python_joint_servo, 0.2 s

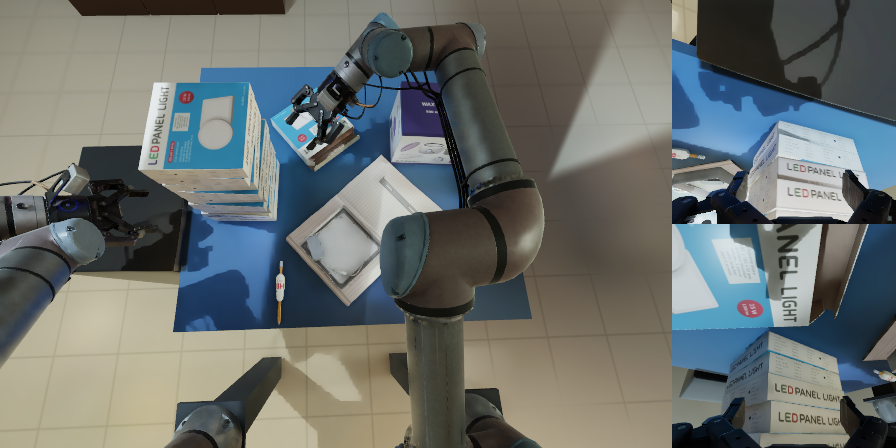R joints 95 -26 30 -57 -43 -135, 712 87 130, -48 69 -54, -83 -56 0, 87. L joints 109 -72 114 -133 -137 89, 520 421 141, 26 -69 -67, 94 35 0, 88. Camera 304 15 767, 26 -3 -96, -4 -100 2
right.servo_j([1.663, -0.459, 0.522, -0.989, -0.756, -2.357])
right.gripper.move(0.087)
left.servo_j([1.908, -1.255, 1.982, -2.323, -2.395, 1.547])
left.gripper.move(0.088)

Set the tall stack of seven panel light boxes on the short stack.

finish()
